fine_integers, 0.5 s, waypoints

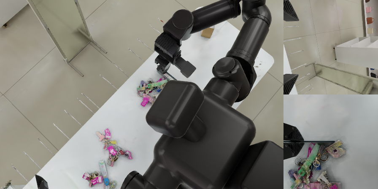R 243 -247 77, 0 -1 -100, 9 100 -1, 3. L 374 444 234, 74 -29 -61, -36 -93 1, 103. Camera 44 194 1316, 16 -23 -96, -81 -59 0
24290,-24716,7673,1437,31330,-141,304,37447,44445,23432,26273,-4777,12931,10300

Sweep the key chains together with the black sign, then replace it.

24456,-14343,7791,634,31368,64,0,37447,44445,23432,26273,-4777,12931,10300
